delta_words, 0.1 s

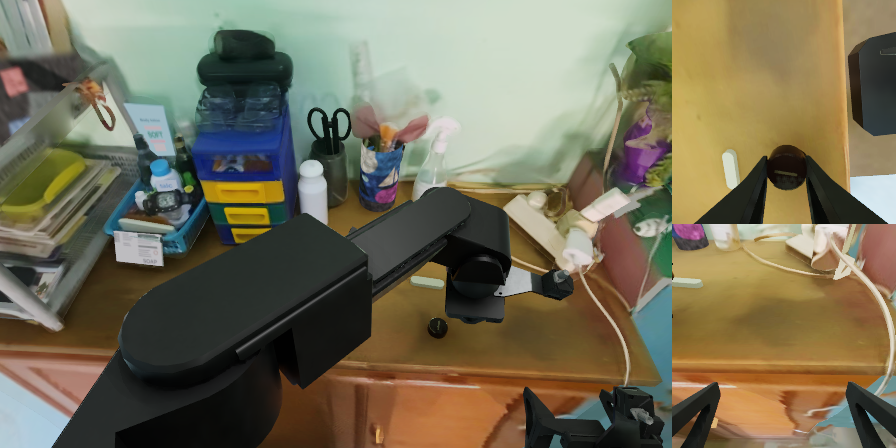R 306 536 191, 4 39 92, 100 0 -4, 99. L 188 481 295, 20 98 10, -21 15 -97, 29. Camera 550, 0 72 69, 100 1 0

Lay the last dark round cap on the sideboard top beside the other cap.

L right 14 down 30 near 4 ccw 1 close 29
